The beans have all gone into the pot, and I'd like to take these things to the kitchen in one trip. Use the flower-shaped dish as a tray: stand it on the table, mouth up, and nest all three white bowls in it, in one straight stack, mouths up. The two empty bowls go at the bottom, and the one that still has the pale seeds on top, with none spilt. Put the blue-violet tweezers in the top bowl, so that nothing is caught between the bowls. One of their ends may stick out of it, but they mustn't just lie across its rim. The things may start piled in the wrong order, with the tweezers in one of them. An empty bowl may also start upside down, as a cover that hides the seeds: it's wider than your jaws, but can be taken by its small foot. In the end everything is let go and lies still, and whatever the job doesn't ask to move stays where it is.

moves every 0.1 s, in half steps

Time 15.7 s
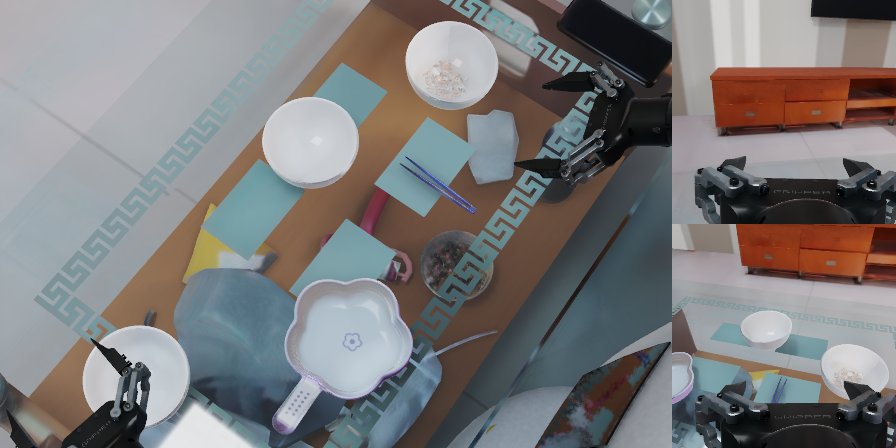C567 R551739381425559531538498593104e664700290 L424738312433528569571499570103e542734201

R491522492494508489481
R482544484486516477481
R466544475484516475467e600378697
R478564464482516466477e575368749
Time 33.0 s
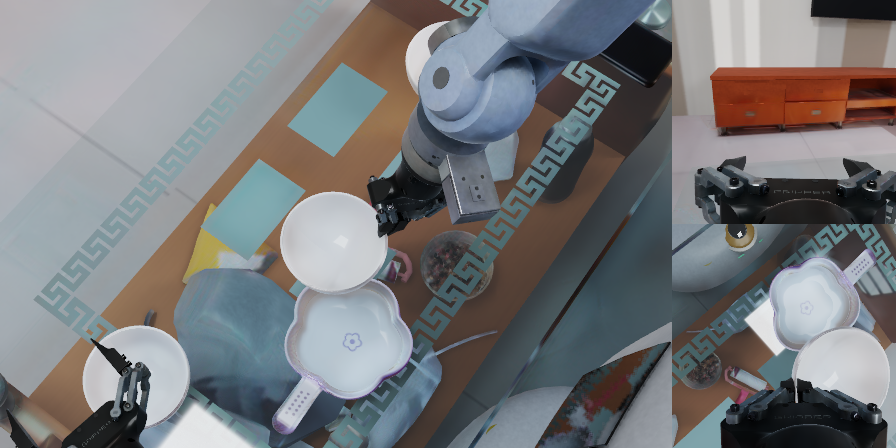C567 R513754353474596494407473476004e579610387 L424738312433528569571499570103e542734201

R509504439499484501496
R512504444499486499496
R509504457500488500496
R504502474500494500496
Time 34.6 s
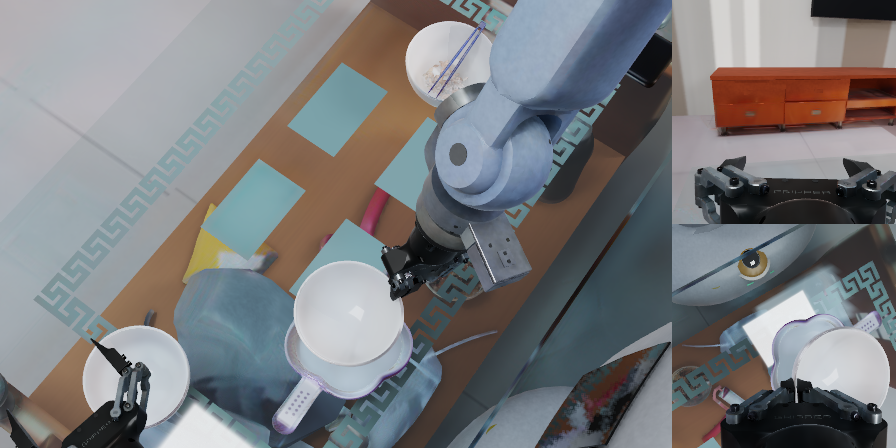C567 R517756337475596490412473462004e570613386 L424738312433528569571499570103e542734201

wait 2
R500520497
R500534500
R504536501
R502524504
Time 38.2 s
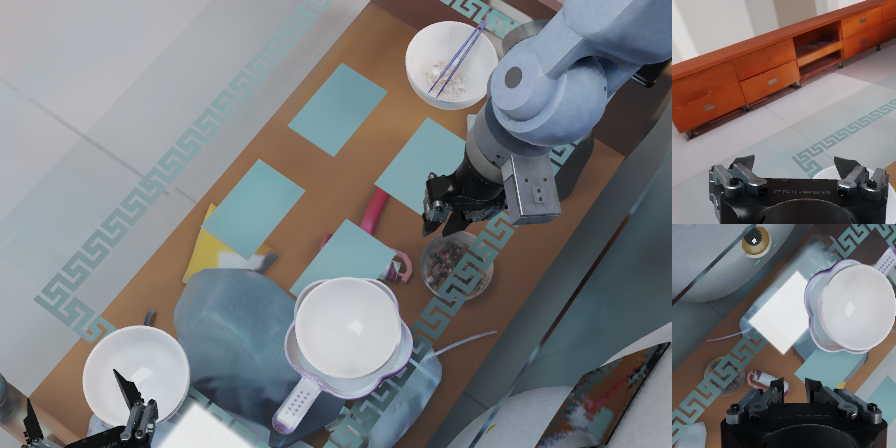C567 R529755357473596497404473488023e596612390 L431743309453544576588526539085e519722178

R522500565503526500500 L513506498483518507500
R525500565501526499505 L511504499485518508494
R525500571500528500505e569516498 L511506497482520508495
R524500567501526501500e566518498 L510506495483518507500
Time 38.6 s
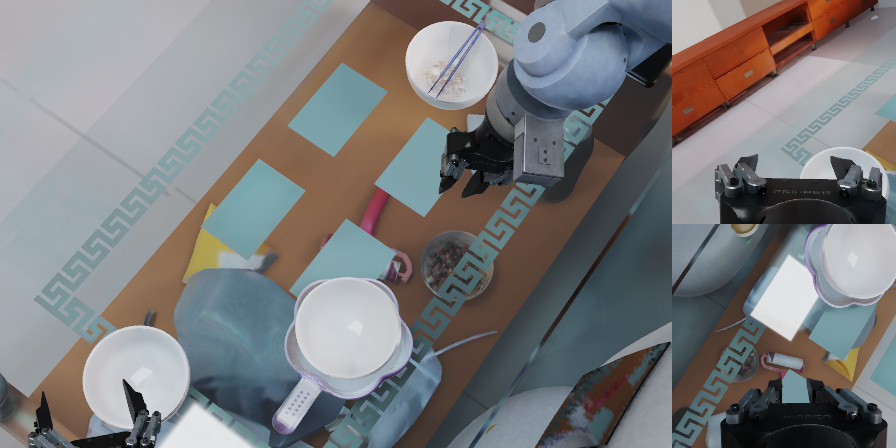C567 R535756369473596502404473507027e608614389 L433744309461551577591534524079e509716173

R523498564501526501500 L507506495483516507494
R527498569501528501500 L511510497483518507495
R524500567503526500500 L508506497483518507500e450460484
R524500567501526499500 L508506497483518507494e447458487
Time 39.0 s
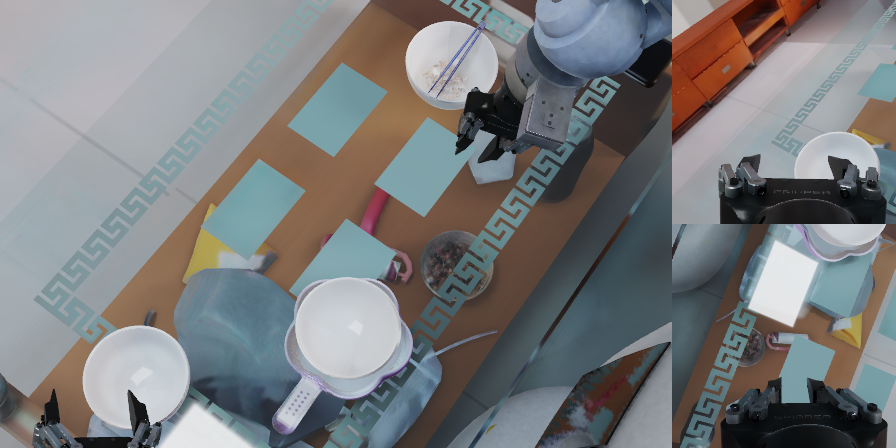C567 R540756381474596507407473524027e619617388 L436746308468558575591540508074e500709171

R525498571500528500500 L508506497482518508494
R525500568501526501500e545518492 L508508497483518507500
R526500567503526500500e542520492 L508506497483518507495
R528498571501528499500 L507506495482518508500
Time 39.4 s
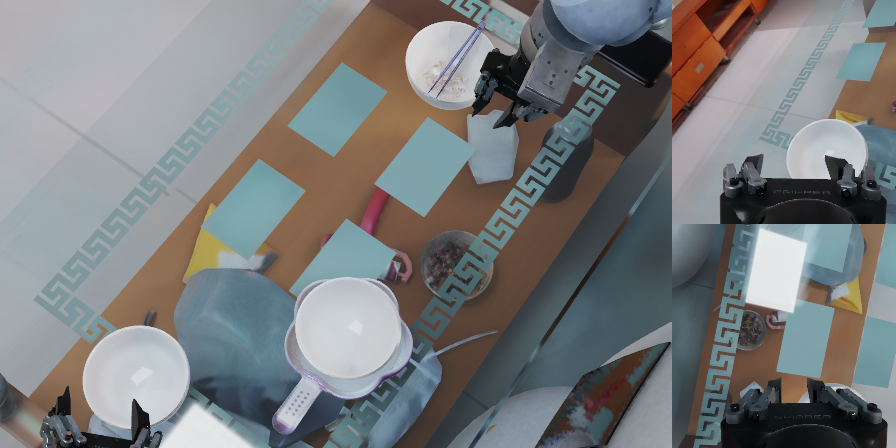C567 R546756394476596511413474541027e627620387 L438747307475566571589544490067e491703170

R525498571501526501500 L508506497483516507500
R527498572501526501500 L510508495482520508494
R528500568501526499500 L511508494479522508494
R518498551503518500500 L504504496486516506500
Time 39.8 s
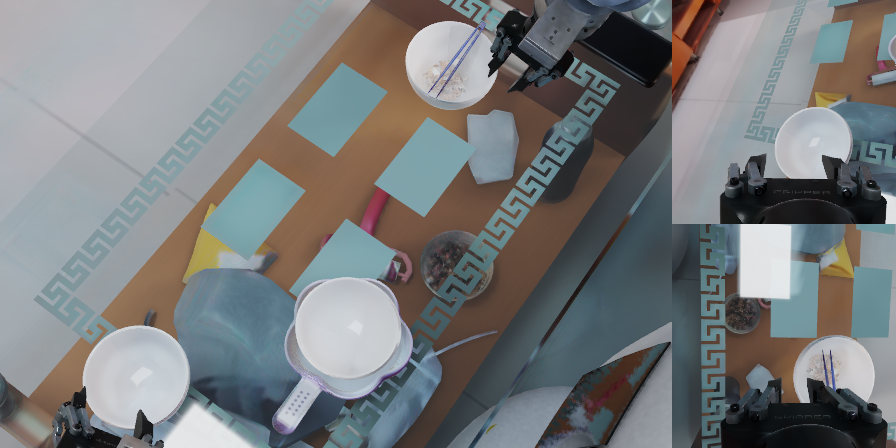C567 R551756406479596516421474556027e631622385 L440749306481574565584546472061e483697172

R507498525501508501500 L505504497485516508494
R500498508 L512512492478522510495
R499498504 L512508495476526508492
L511508494475526510495
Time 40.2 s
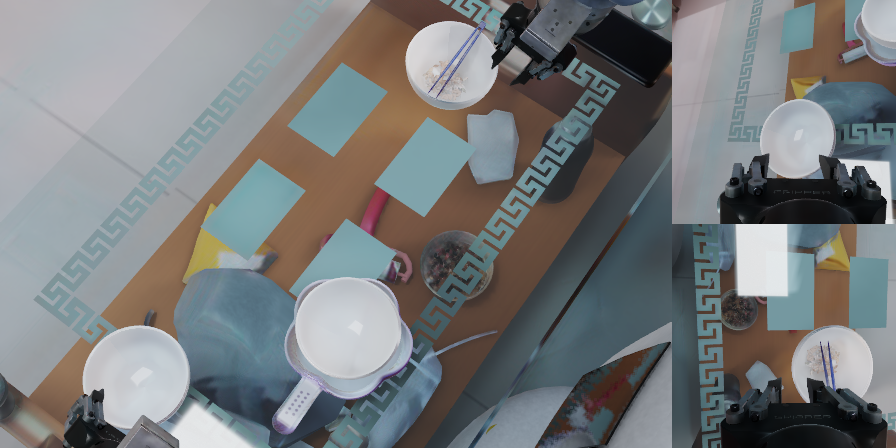C567 R552756408479596516422473557027e632622385 L443752304486584553573545449053e476694177

L510506495477526511492
L514506496478528510494
L514508496476526508491
L514510496475526510493
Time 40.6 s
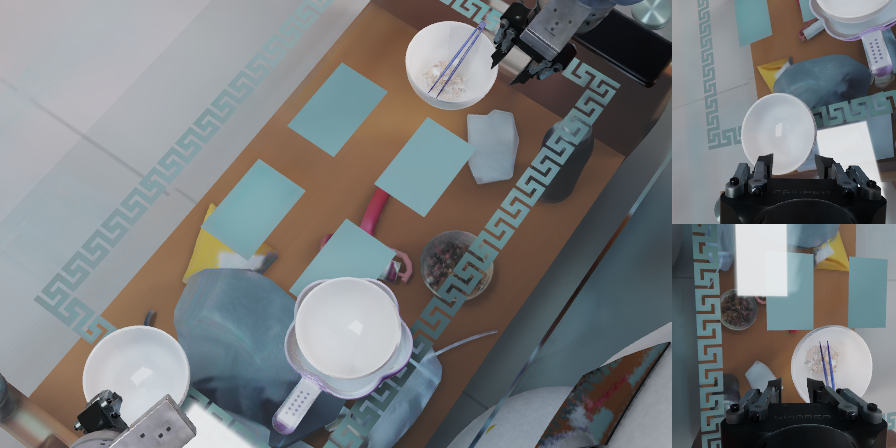C567 R551756408479596516423473557027e632622385 L446754302489590541560539430045e470692182

L514508499478526510491
L514506499482522508494
L510506498486516506500
L510506498488514505493
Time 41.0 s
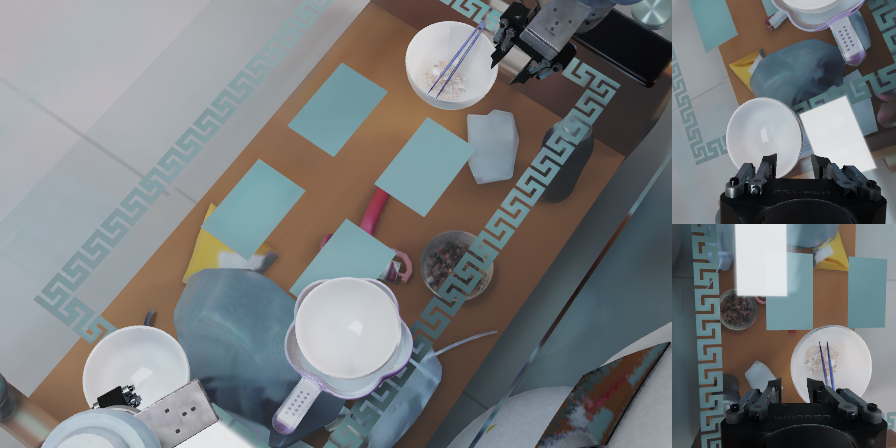C567 R551756408479596516423473557027e632622385 L449755302489594531547532418037e465691189

L510506498488514505493e476476521
L508506500488514505495e473470521
L504504496488512505500
L501502499493508502500
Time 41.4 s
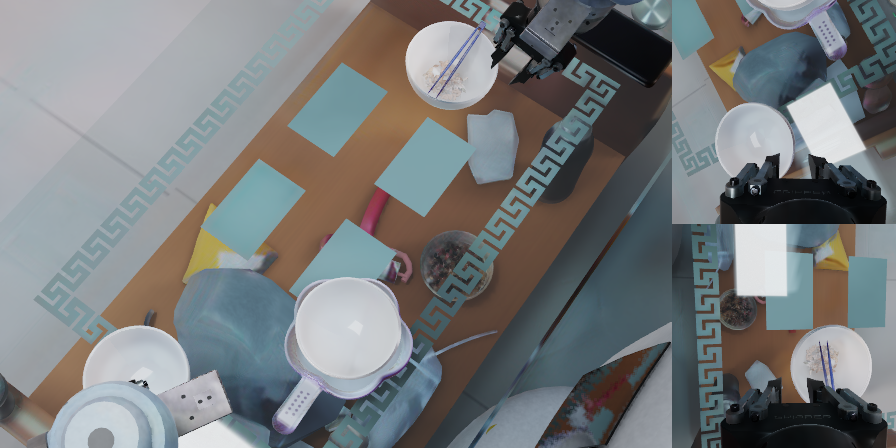C567 R551756408479596516423473557027e632622385 L451756301489596524538526411032e461688193

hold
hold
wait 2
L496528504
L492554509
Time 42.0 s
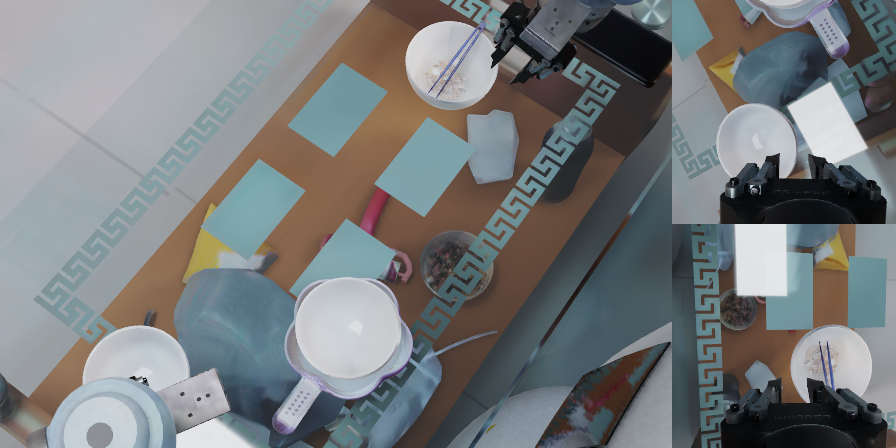C567 R551756408479596516423473557027e632622385 L450759302489596524538527411032e461689194

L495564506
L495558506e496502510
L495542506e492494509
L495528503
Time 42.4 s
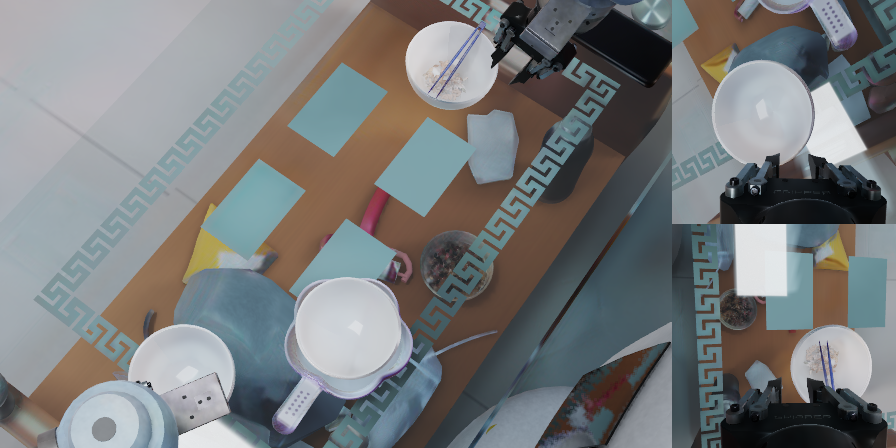C567 R551756408479596516423473557027e632622385 L449769304490597524538526411032e461690196

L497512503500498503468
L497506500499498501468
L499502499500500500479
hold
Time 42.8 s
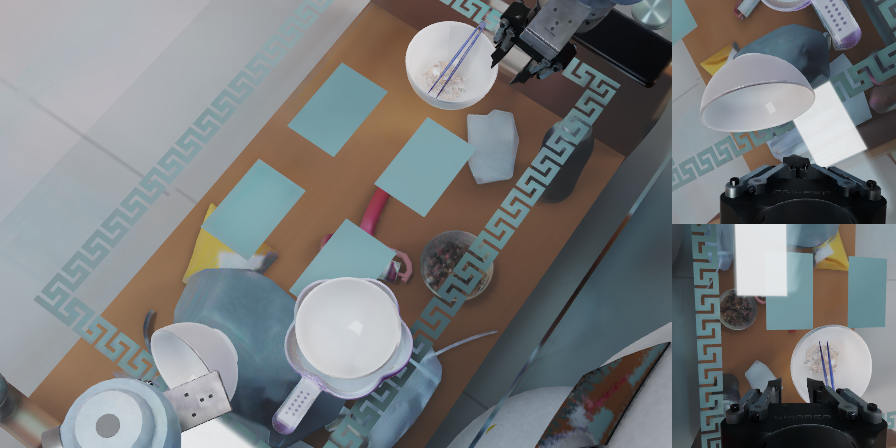C567 R551756408479596516423473557027e632622385 L449771304489597523538526411000e461691197

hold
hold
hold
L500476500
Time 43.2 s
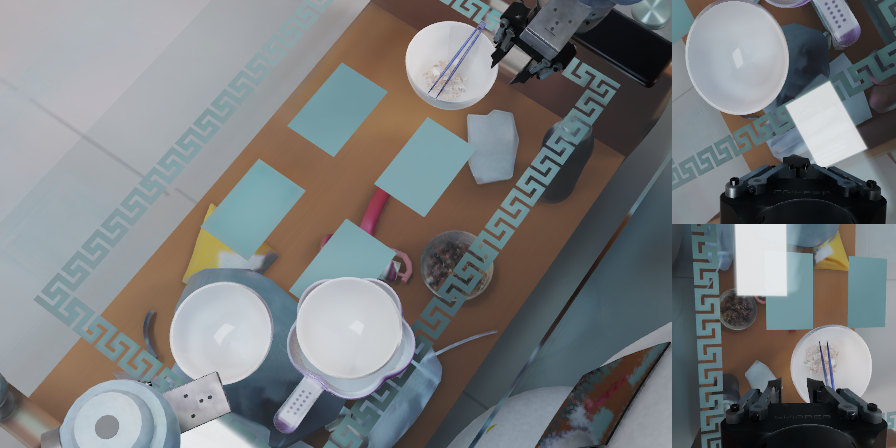C567 R551756408479596516423473557027e632622385 L449770303489597523538526411000e461690196

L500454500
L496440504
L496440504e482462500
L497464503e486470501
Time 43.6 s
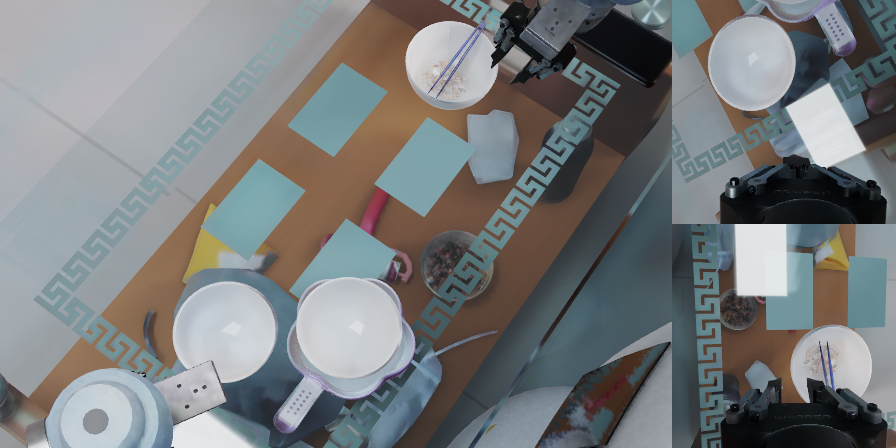C567 R551756408479596516423473557027e632622385 L449760304489597524539526412000e459686196

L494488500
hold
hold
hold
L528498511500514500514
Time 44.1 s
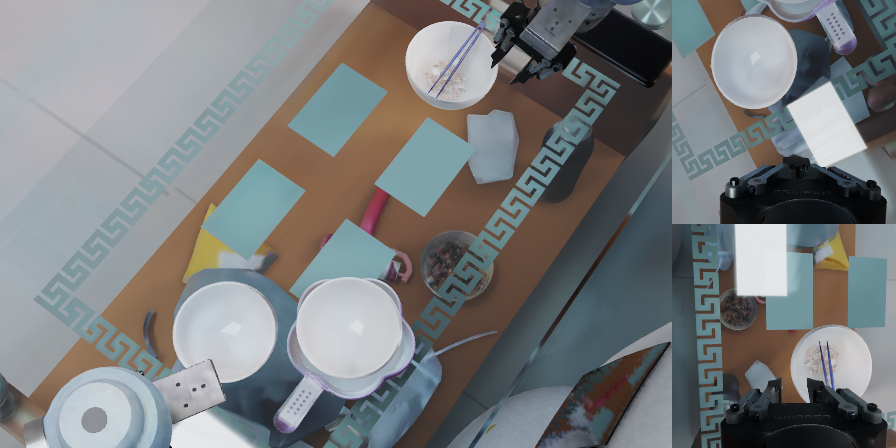C567 R551756408479596516423473557027e632622385 L449759304489597524537526411001e458685196

L555494525500528500511
L545494522500520500509
L544494520500520500515e485482519
L557494524500530500514e483478525
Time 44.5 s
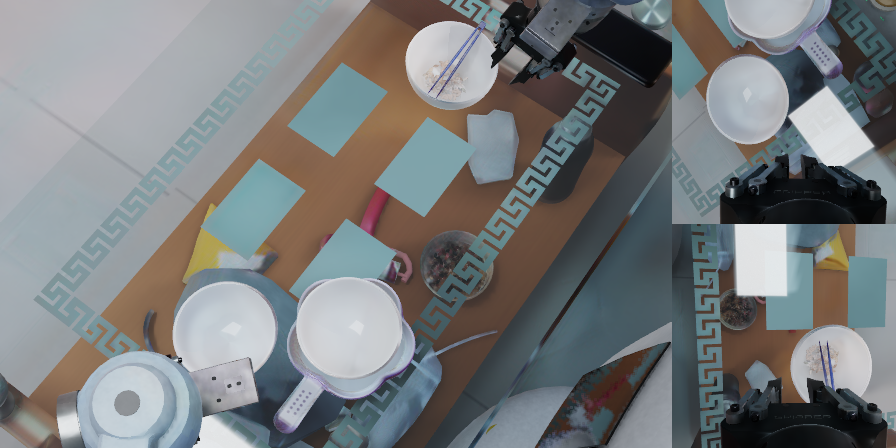C567 R551756408479596516423473557027e632622385 L459758308494597525521526406018e456684200

L551494524500526500510
L542516525500520500510
L541536529500522500508
L528552523500514500505e495506530
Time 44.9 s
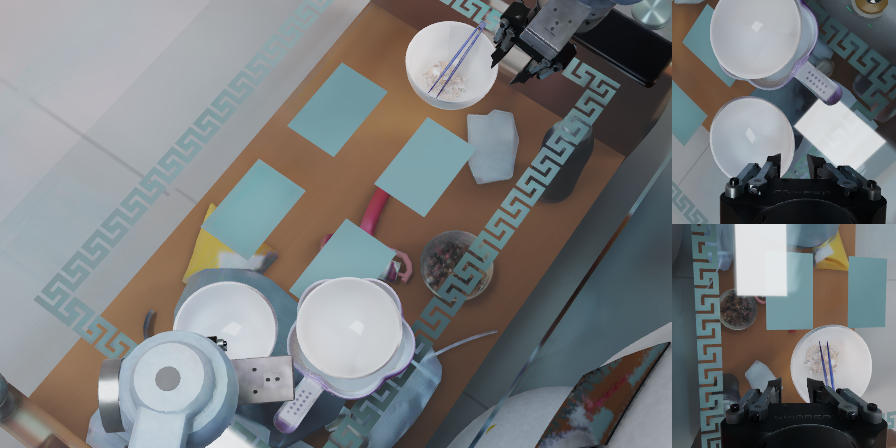C567 R551756408479596516423473557027e632622385 L468762314498596527506527404030e455685205

L509558514e496504523
L497546506
L499532507
L502516504499500499469
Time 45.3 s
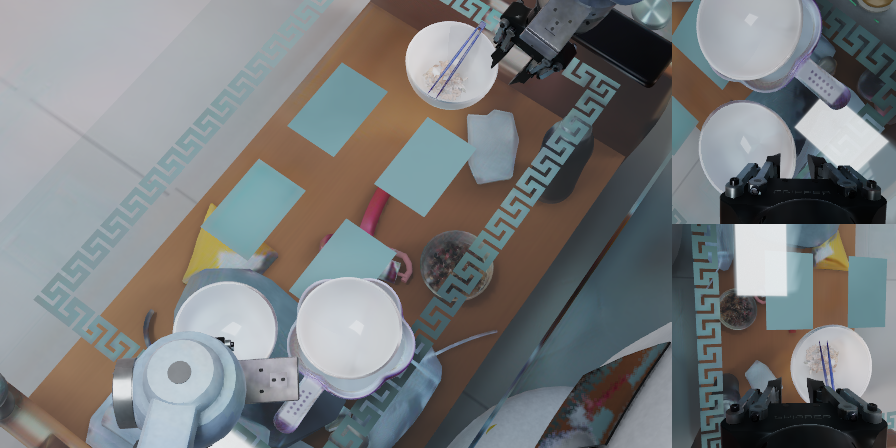C567 R551756408479596516423473557027e632622385 L468770316497596527505527404025e455685208

L503508500499500499469
L503502500500500500480
hold
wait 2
L501480499
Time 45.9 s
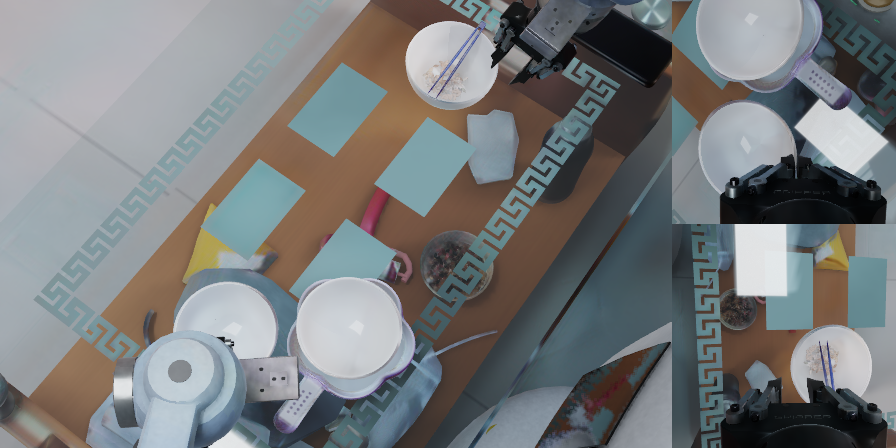C567 R551756408479596516423473557027e632622385 L468770316498596526506526404004e454685208

L501458499
L497440503
L493434510e483462504
L495458509e488470505
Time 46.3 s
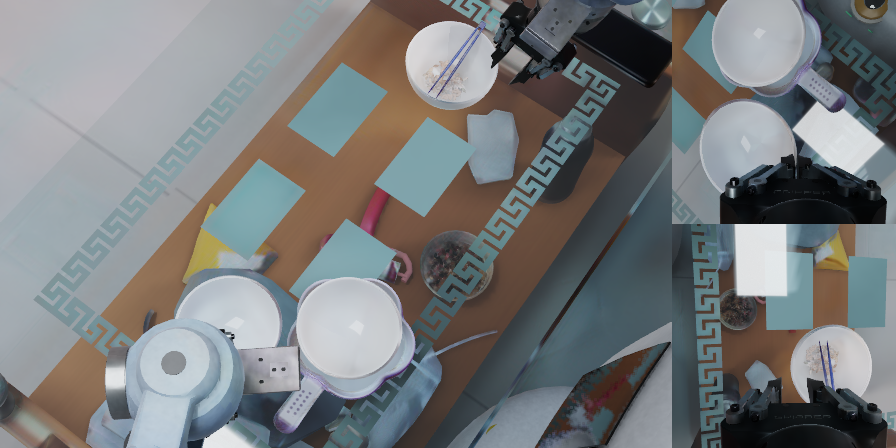C567 R551756408479596516423473557027e632622385 L469761315498597526506526404004e453681208

L492482506
L496496502
L496494502
L496494502
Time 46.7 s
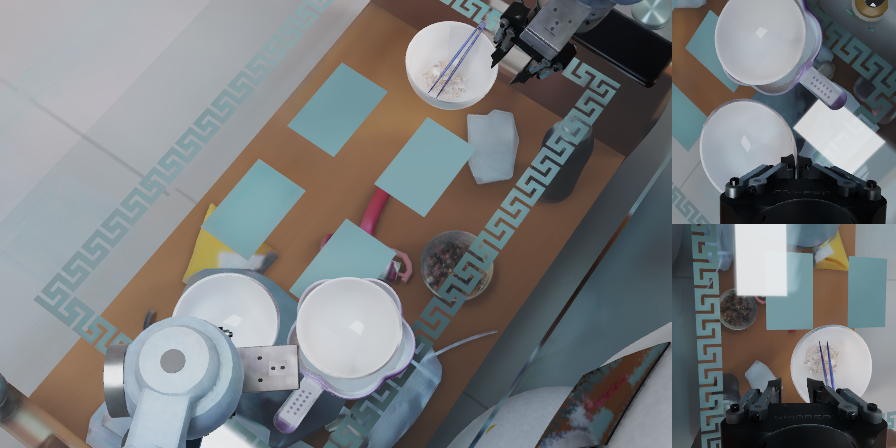C567 R551756408479596516423473557027e632622385 L469760315498597526506526404004e452680208

L497494503
L499496504
L497498503
L499498501
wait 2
L514474502500508500496
L527448503500516500496
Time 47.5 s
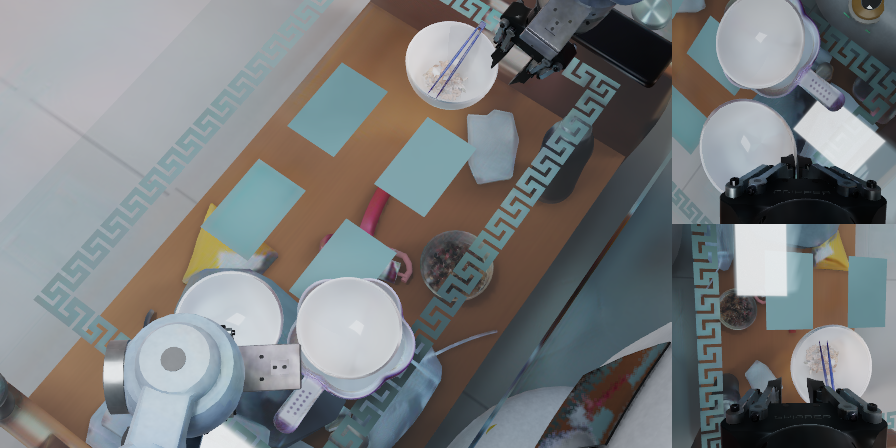C567 R551756408479596516423473557027e632622385 L470756315499597526502526403004e452679209

L544446507501520501496
L558458507501522501496e486468522
L564470506500522500496e486464525
L561484504500520500496
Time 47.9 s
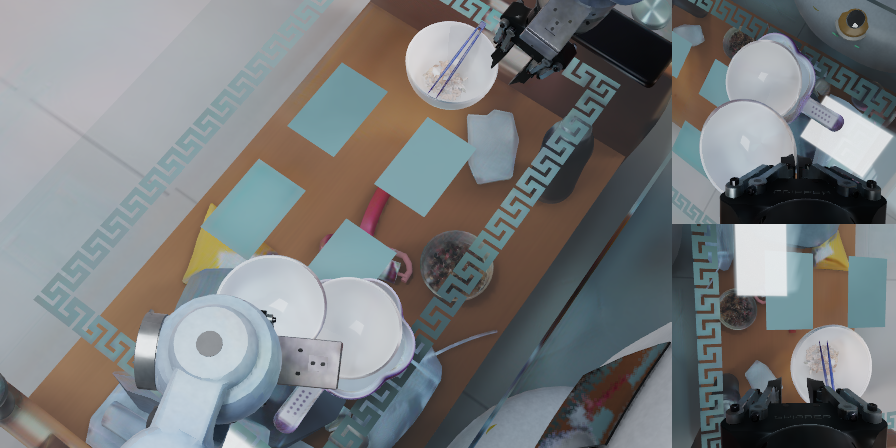C567 R551756408479596516423473557027e632622385 L481748317502596527489527404004e449673212

L562498502500518500496
L558504501500516500496
L547504502500512500496e492478527
L528504498497506500496e490470520
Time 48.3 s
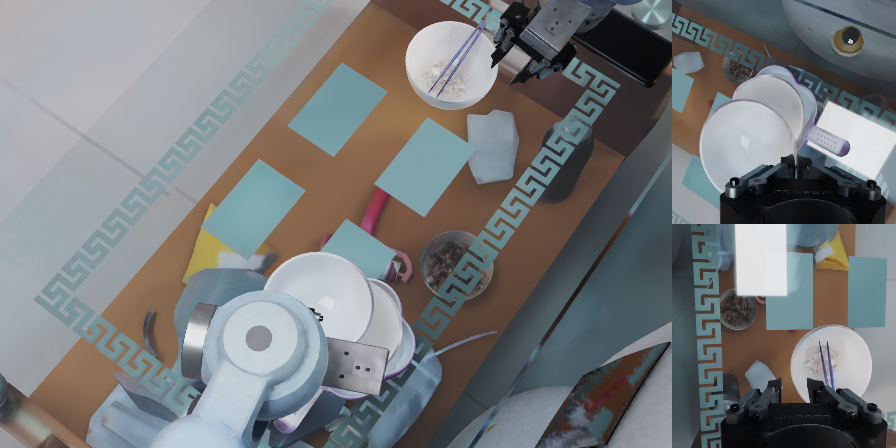C567 R551756408479596516423473557027e632622385 L492748317505596526479527406004e448672217

L518504498499506501496
L521506500500508500496
L524508500500508500496
L521508500e494480519
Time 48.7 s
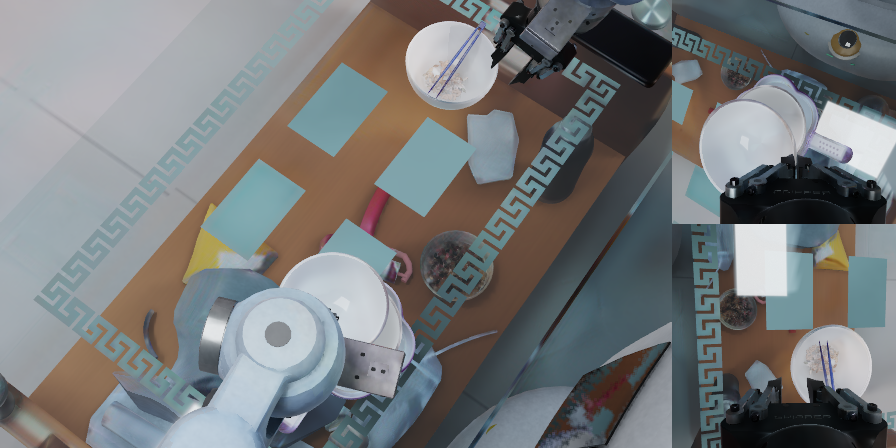C567 R551756408479596516423473557027e632622385 L495749318506596527476527407004e448670219

L520506499500504500496e492476517
L513504498499506501496
L515506498
L517506499499504501496
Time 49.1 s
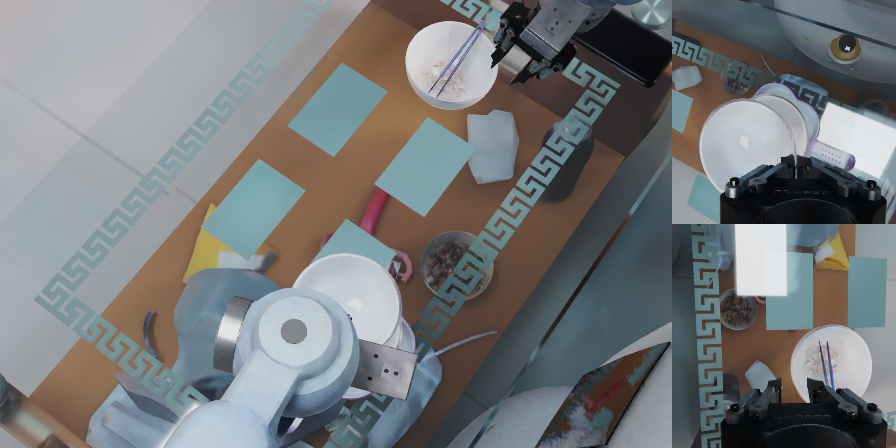C567 R551756408479596516423473557027e632622385 L498749318506596526474527407004e447667221

L511504499e498490511
L505504497e497488506
hold
hold
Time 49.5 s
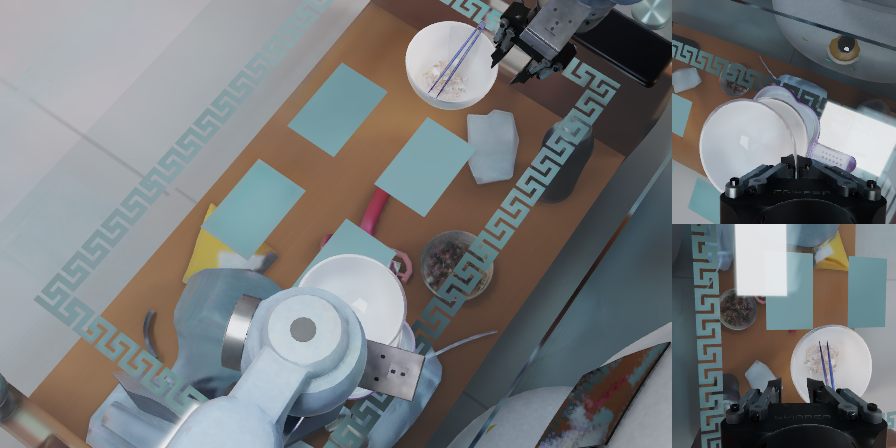C567 R551756408479596516423473557027e632622385 L499750318506596526473527408004e447666223

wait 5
L501520501
L499538501
L497532497
L498528496
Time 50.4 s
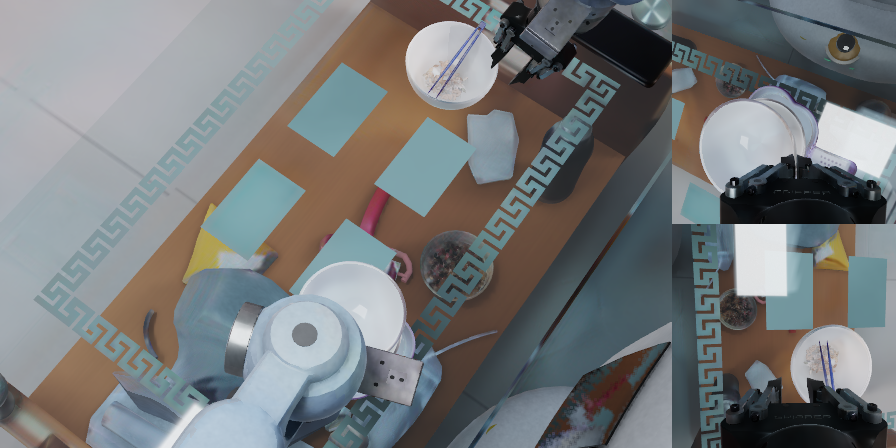C567 R551756408479596516423473557027e632622385 L499755318506596526473527408004e447668223

L499528501
L500530497
L499518499
L499516499
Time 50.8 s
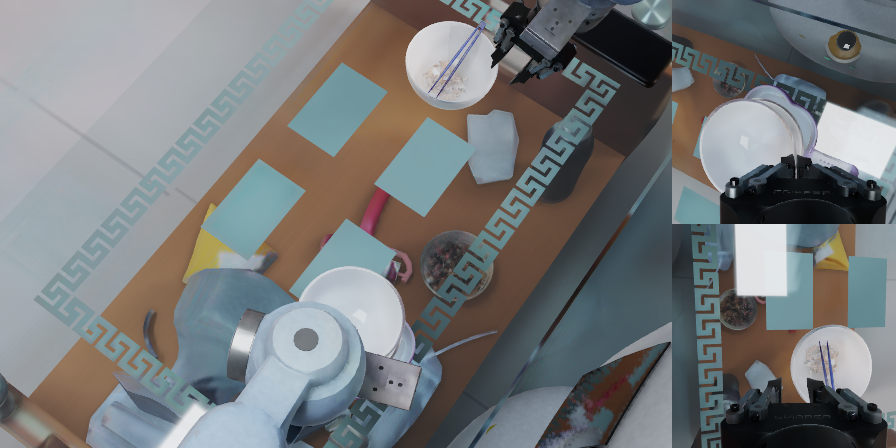C567 R551756408479596516423473557027e632622385 L499759318506596526473527408004e447670223

L500516500
L500518500
L500518500
L499518499
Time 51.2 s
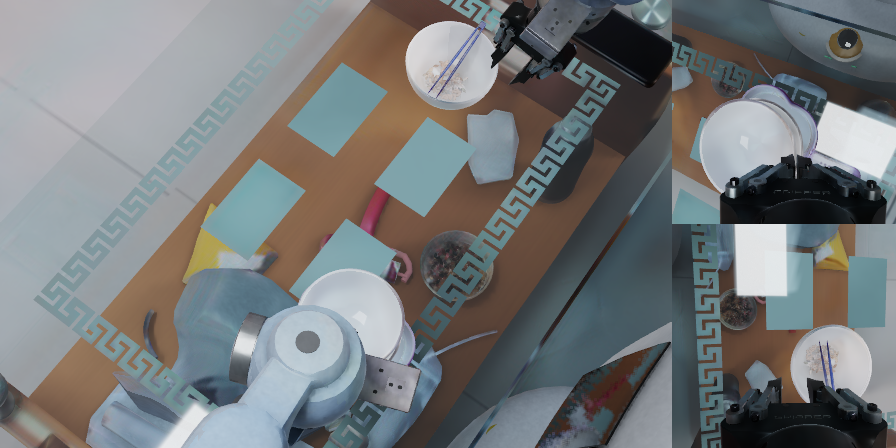C567 R551756408479596516423473557027e632622385 L499762318506596526473527408004e448671223

L499516499
L499508499499500499520
L499504499499500499520
L497502500500500500516
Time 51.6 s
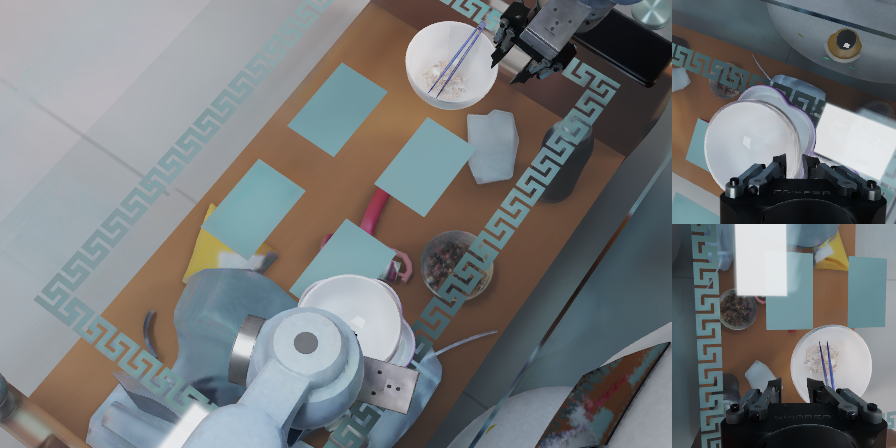C567 R551756408479596516423473557027e632622385 L499764318507596526473526408020e448672224

L497502500500500500505
hold
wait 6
R493526505
R489550509
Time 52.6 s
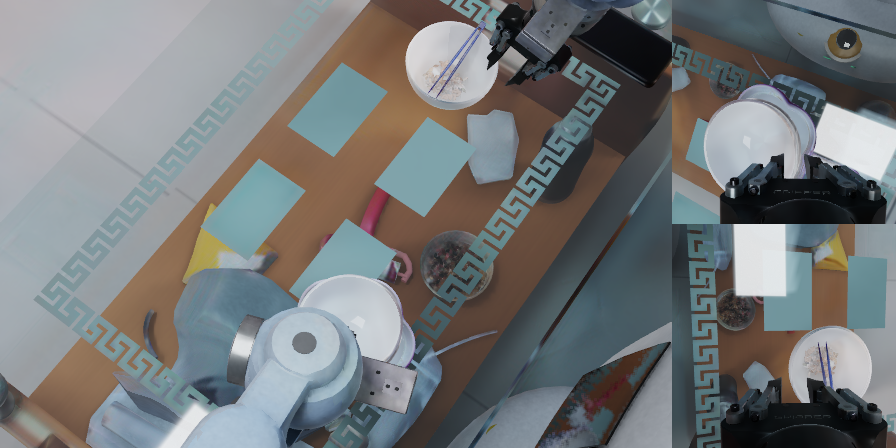C567 R550759409478596517423473557027e631624386 L499764318507596526473526408023e448672223

R492558509
R493552510
R496538507
R497526503
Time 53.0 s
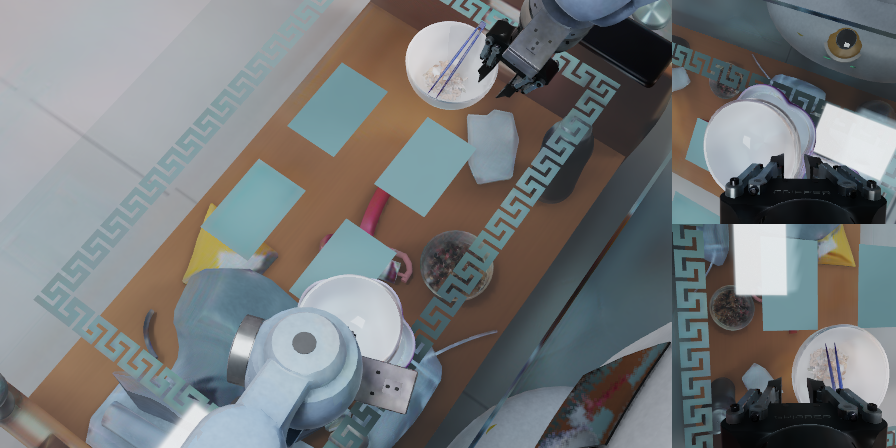C567 R549768410479596517423473558027e625629390 L499764318507596526473526408023e448672223

R496512502500498500472
R497504500500498500472
R497498500500500500483
hold
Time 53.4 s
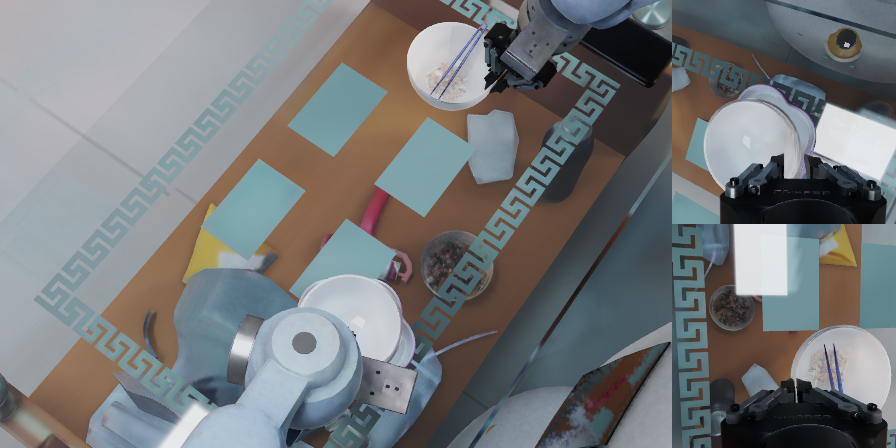C567 R549770410479596516423473557004e624630391 L499764318507596526473526408023e448672223

hold
hold
R497476500
R497454500
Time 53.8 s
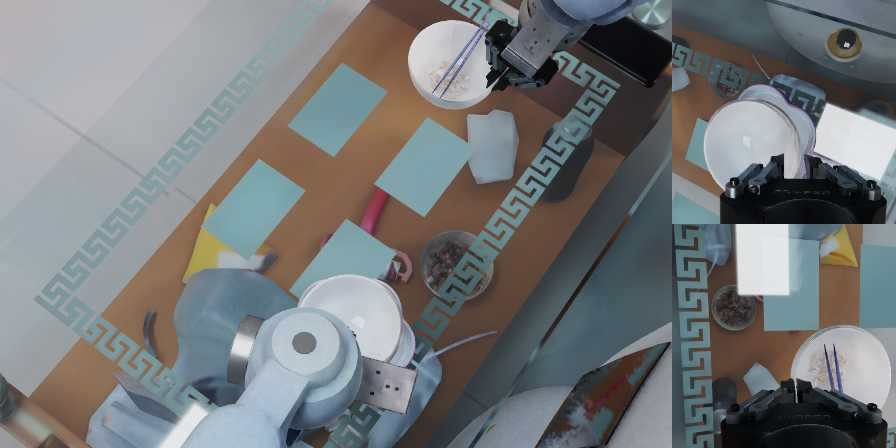C567 R549765410479596516422474557004e626628390 L499764318507596526473526408023e448672223

R495444503
R497444500
R497466500
R497488500
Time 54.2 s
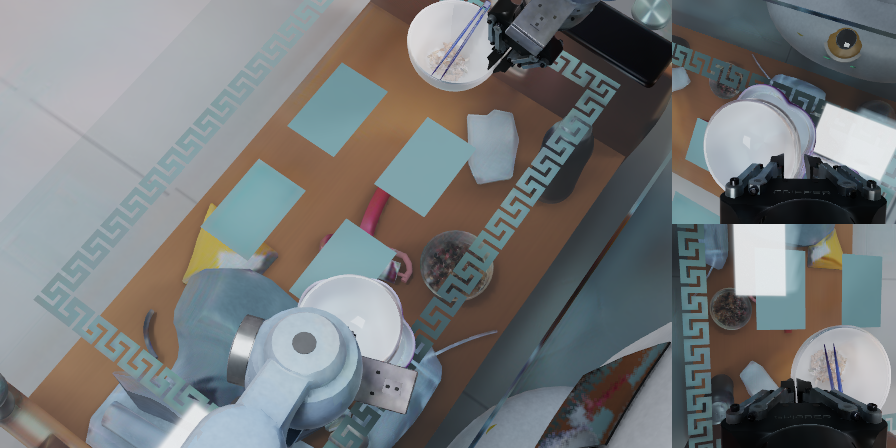C567 R548758411479596516423473557004e630626387 L499764318507596526473526408023e448672223

Re506510500
hold
hold
R496498502
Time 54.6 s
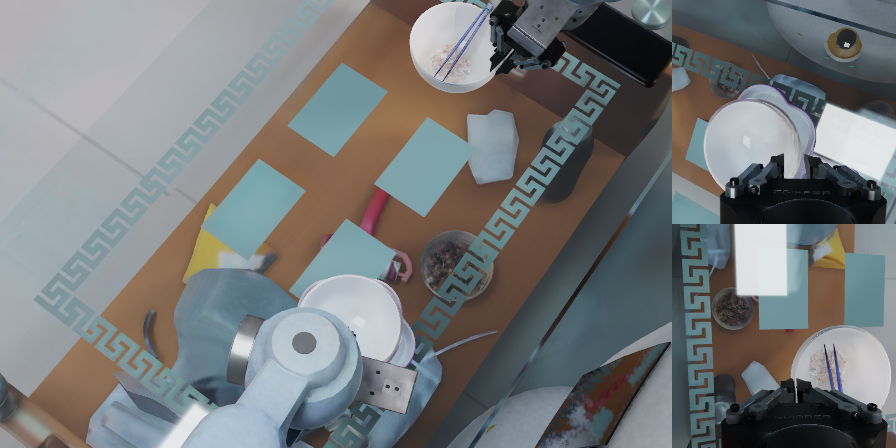C567 R549758410479596516423473557004e631627387 L499764318507596526473526408023e448672223

hold
hold
hold
hold
R490478478500488500497 L498470493
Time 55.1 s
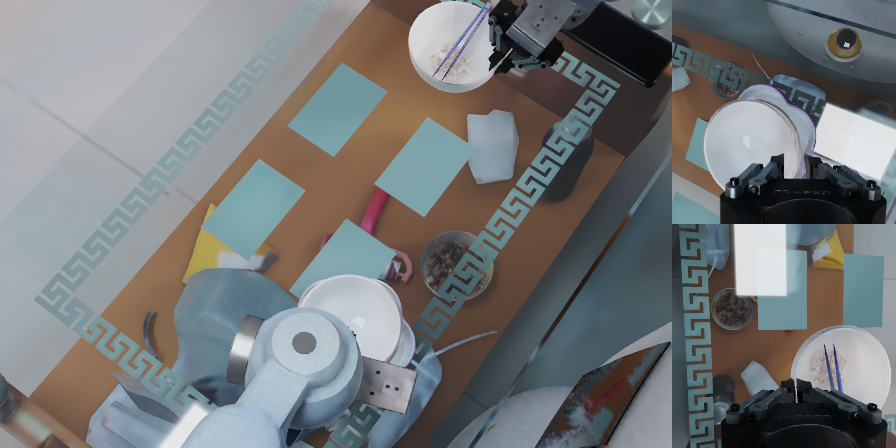C567 R548757410479596516422473556004e631626387 L499763317507597525473526407023e448671222

R481456456500476500497 L496440486
R468442428500466500497 L486418474507494501500
R466440416500464500497 L475414459511486499500
R468458415500466500497 L475438456511482499500
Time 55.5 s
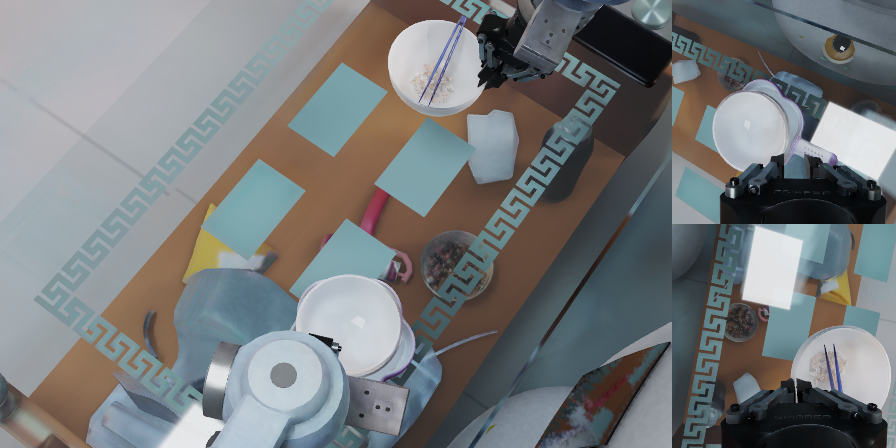C567 R542747397475596512411473537004e630619385 L494749310505595530480530407023e448665210

R472476427500470500497 L480462466511484499500
R473484428499472499497e486494504 L484474467510486498500
R485490457499484499497e495502503 L492486479507490498500
R485496454497486500497 L501494493
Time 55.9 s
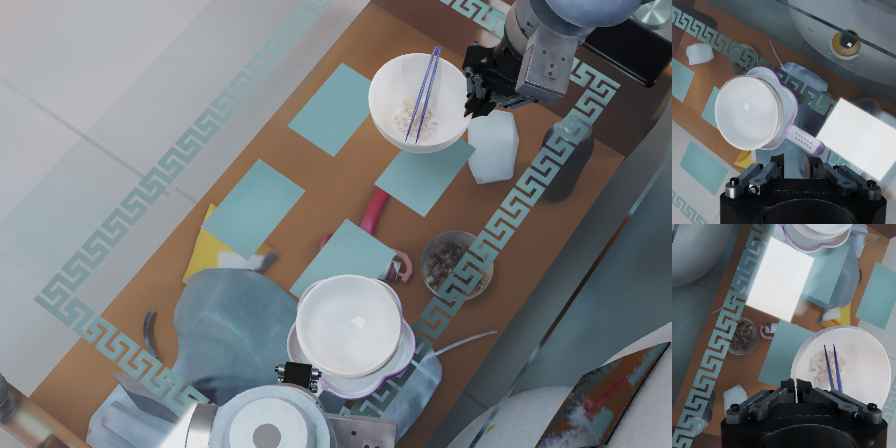C567 R538743386474596508406473523004e627617385 L491744305503594535488535407023e451663198

R478500440499480499497 L506498500
R472498427500472500497
R483500453500482500497
R485502451497484500497
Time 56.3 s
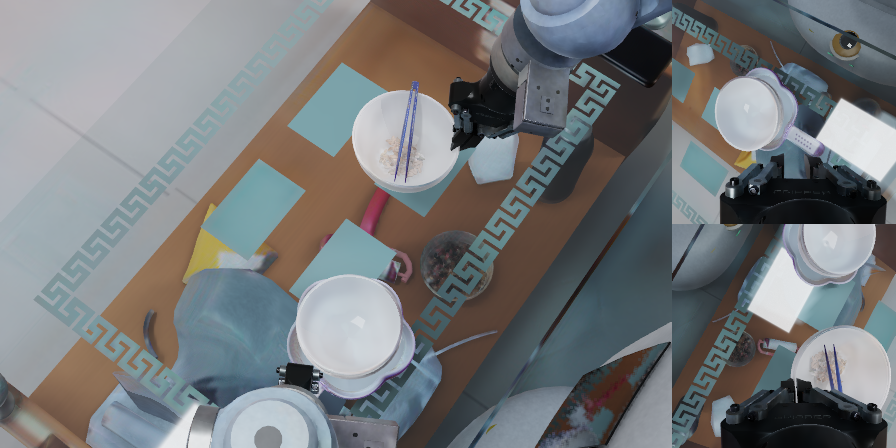C567 R533743375473596504404473509004e621614386 L491744305503593535488536407023e451663198

R475500440499478499497
R473500428499474499497
R485502451500484500497e471500509
R485504451500484500497e471502509
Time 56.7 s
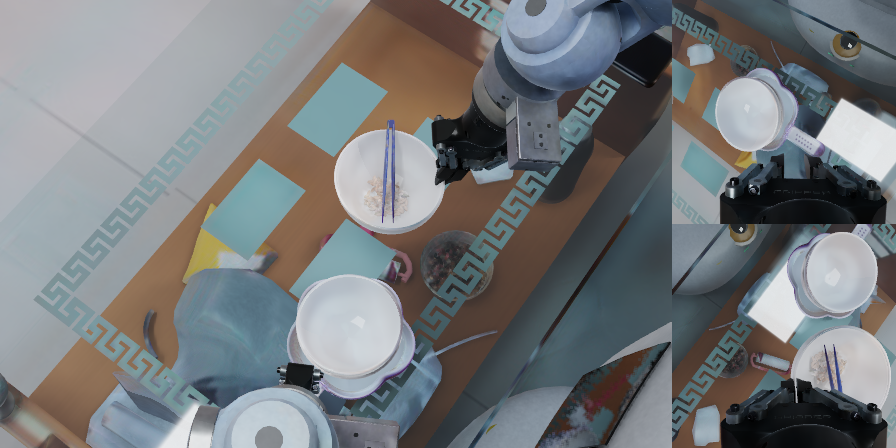C567 R528743364473596500404473496004e612613388 L491744305503593536488536407023e451663198

R478502440499478499497
R473502428497474500497
R483502453499484501497
R486504453499484499497
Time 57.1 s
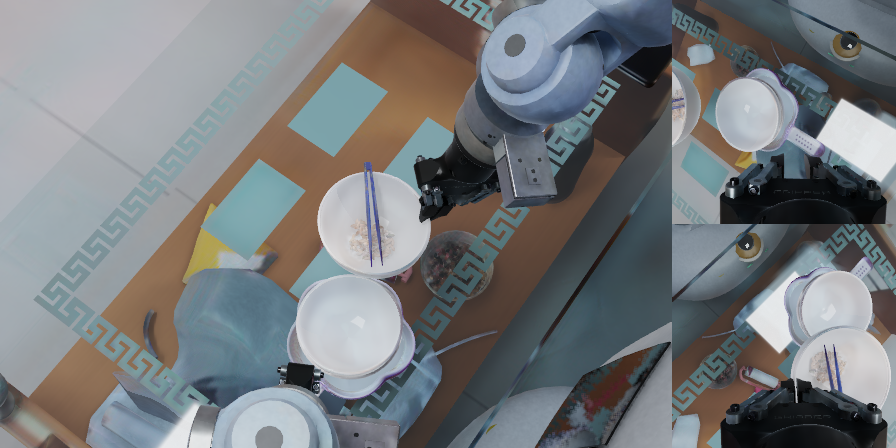C567 R524743353473596496405473482004e602611389 L491744305503593536488536407023e451663198

R479506446500480500497
R477506442500478500497
R485506451499484499497
R491502474500492500497
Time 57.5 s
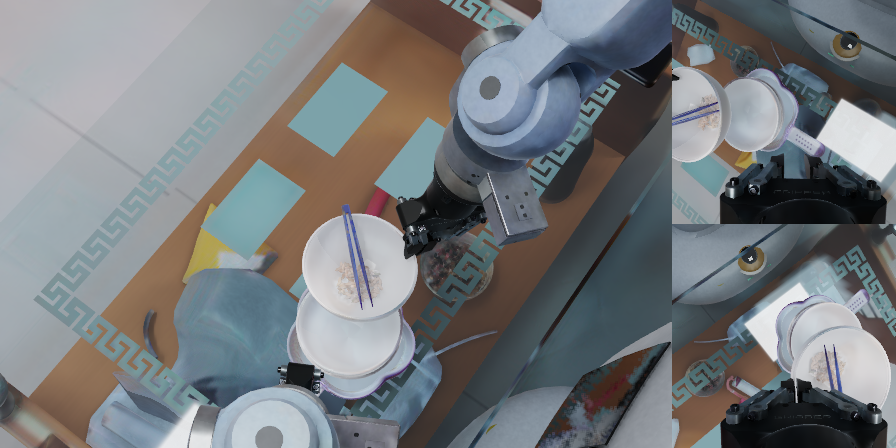C567 R520744344474596492408473471004e591610389 L491744305503593536488536407023e451663198

R493502481500492500497
R492504476500490500497
R492504476500492500497
R492504482500494500497
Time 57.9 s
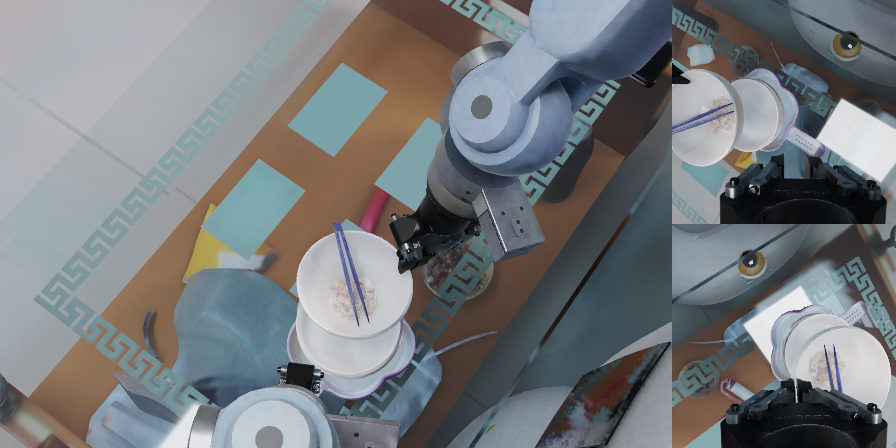C567 R518745340474596491410473466004e586610388 L491744305503593536488536407023e451663198

R494504486499494499497
R495502488e492508503
R497502489500496500497e492508503
R497502489
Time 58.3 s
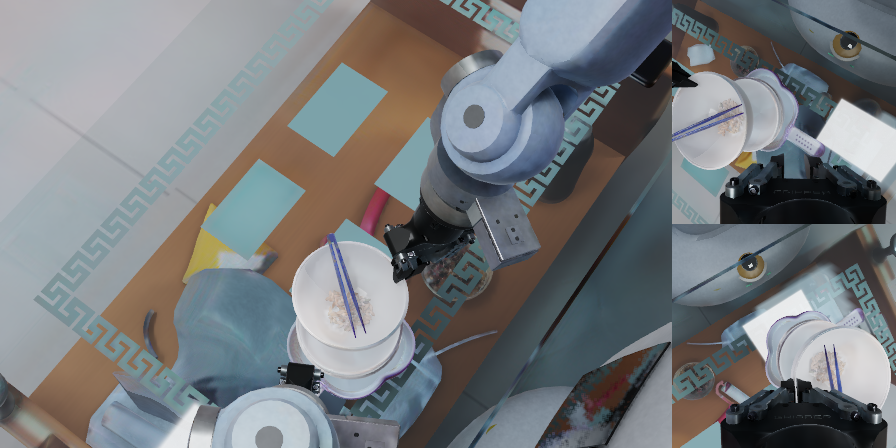C567 R517745338475596490411473463004e584611388 L491744305503593536488536407023e451663198

R497502489500496500497
R497502489
R500502494
hold
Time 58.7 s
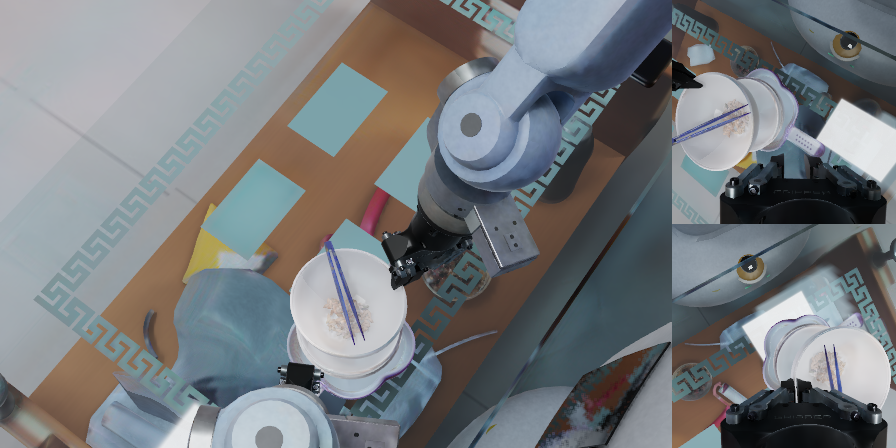C567 R516746336475596490412473462004e582612388 L491744305503593536488536407023e451663198

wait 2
R500520500
R503538500
R506532503
R504528501
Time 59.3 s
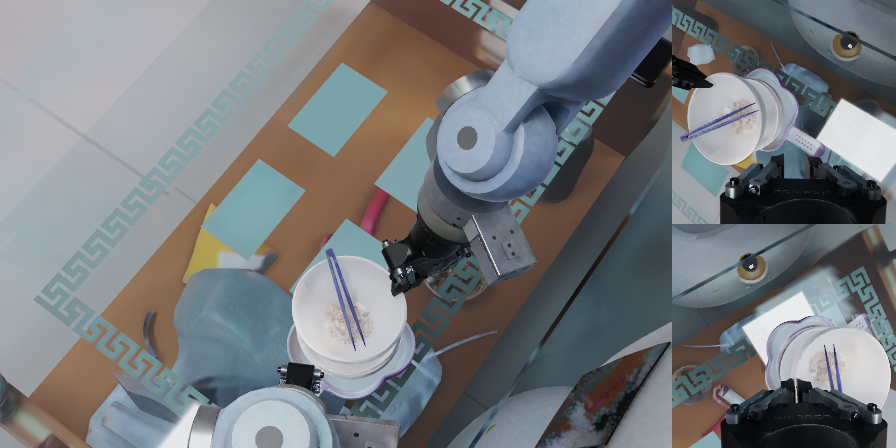C567 R516751336474596490412472462004e579615389 L491744305503593536488536407023e451663198

R500528503
R504528501
R503518503
R501514501
